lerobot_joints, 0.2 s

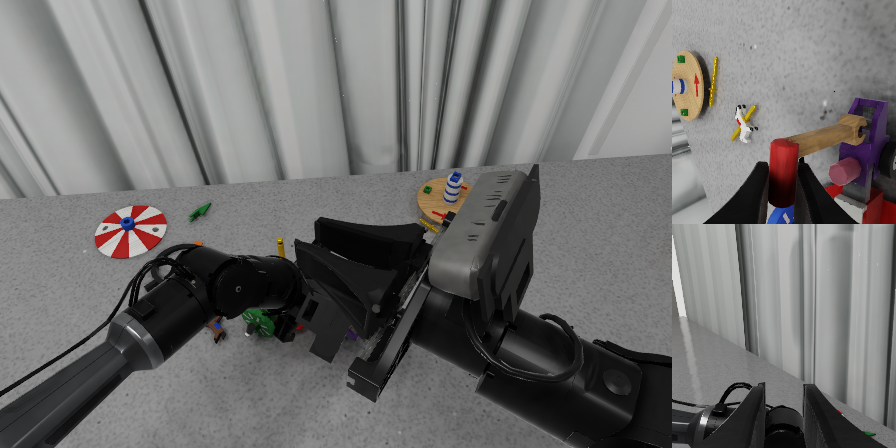R joints 52 58 -74 1 18 0, 207 -42 399, 60 80 2, 80 -60 -5, 19. L joints -42 106 -95 -16 39 101, 362 -70 116, 41 -59 -69, -53 47 -71, 12. Camera 2 -30 654, 66 -7 -75, -10 -99 0
{"right_j1.pos": 51.8, "right_j2.pos": 57.7, "right_j3.pos": -73.5, "right_j4.pos": 0.9, "right_j5.pos": 17.9, "right_j6.pos": -0.5, "right_grip.pos": 19, "left_j1.pos": -41.6, "left_j2.pos": 105.9, "left_j3.pos": -95.0, "left_j4.pos": -15.8, "left_j5.pos": 39.5, "left_j6.pos": 101.1, "left_grip.pos": 12}

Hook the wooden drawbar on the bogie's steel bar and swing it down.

{"right_j1.pos": 51.8, "right_j2.pos": 57.7, "right_j3.pos": -73.5, "right_j4.pos": 0.9, "right_j5.pos": 17.9, "right_j6.pos": -0.5, "right_grip.pos": 19, "left_j1.pos": -41.7, "left_j2.pos": 106.0, "left_j3.pos": -93.2, "left_j4.pos": -16.7, "left_j5.pos": 37.6, "left_j6.pos": 102.2, "left_grip.pos": 0}
